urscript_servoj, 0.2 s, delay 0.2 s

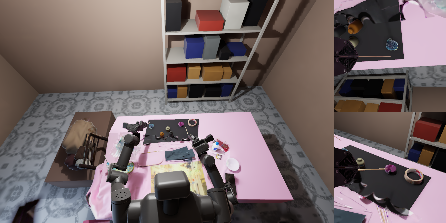R joints -8 -25 9 -120 -110 3 -66, 542 -194 253, 74 19 -65, -56 -35 -75, 2. L joints -43 23 -25 -84 130 -9 70, 673 195 272, 61 -24 -76, 76 -10 64, 2. Camera -64 6 1385, 62 -1 -78, -3 -100 -2
servoj([-0.1355, -0.4380, 0.1603, -2.0863, -1.9231, 0.0446, -1.1515]) # right
rq_move(251) # right
servoj([-0.7519, 0.4088, -0.4337, -1.4646, 2.2720, -0.1552, 1.2183]) # left
rq_move(251) # left

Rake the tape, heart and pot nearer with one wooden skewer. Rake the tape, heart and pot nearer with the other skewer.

servoj([-0.5395, -0.2669, 0.2053, -1.6062, -2.0076, -0.0117, -1.1757]) # right
rq_move(255) # right
servoj([-0.9611, 0.2910, -0.4753, -1.0335, 2.3040, -0.0769, 1.1196]) # left
rq_move(255) # left
